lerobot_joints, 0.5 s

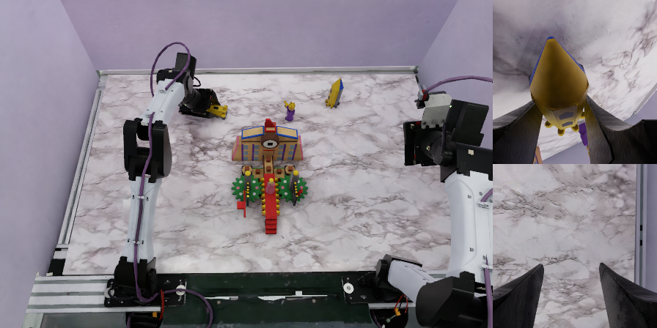R joints -14 62 65 -48 -4 -17, 280 -376 224, 70 -12 -70, 1 -99 17, 56. L joints -10 148 134 -53 13 -85, 566 145 26, 33 -28 -90, 89 -22 40, 39. Camera -166 52 944, 50 -1 -87, -1 -100 0
{"right_j1.pos": -14.3, "right_j2.pos": 62.3, "right_j3.pos": 65.1, "right_j4.pos": -47.6, "right_j5.pos": -3.8, "right_j6.pos": -17.4, "right_grip.pos": 65, "left_j1.pos": -9.8, "left_j2.pos": 148.3, "left_j3.pos": 133.9, "left_j4.pos": -52.9, "left_j5.pos": 12.7, "left_j6.pos": -84.8, "left_grip.pos": 45}

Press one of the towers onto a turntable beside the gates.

{"right_j1.pos": -14.3, "right_j2.pos": 62.3, "right_j3.pos": 65.1, "right_j4.pos": -47.6, "right_j5.pos": -3.8, "right_j6.pos": -17.4, "right_grip.pos": 65, "left_j1.pos": -10.3, "left_j2.pos": 135.1, "left_j3.pos": 114.9, "left_j4.pos": -32.8, "left_j5.pos": 10.5, "left_j6.pos": -64.3, "left_grip.pos": 1}
